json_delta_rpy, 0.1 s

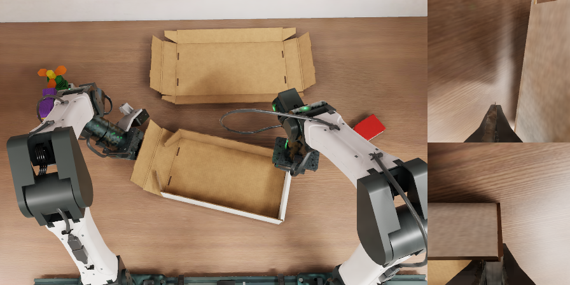R 282 -153 38, -9 -3 -100, -24 -97 5, 9. L 320 215 32, -17 -57 -80, -20 -78 60, 0. Camera 33 30 886, 35 1 -94, -1 -100 -1

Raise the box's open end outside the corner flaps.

{"right": {"grip": 0.00}, "left": {"position": {"x": -0.3, "y": -0.1, "z": -0.5}}}
